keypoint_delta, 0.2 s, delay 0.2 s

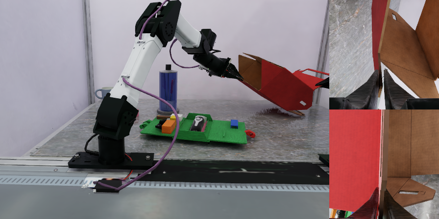R 598 156 946, -61 22 76, 44 89 10, 2. L 295 139 980, 82 50 27, 47 -87 16, 4. Camera 300, 0 26 96, 100 0 0

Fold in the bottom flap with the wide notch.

R485503502496505493490498491 L510542483504494492509487495
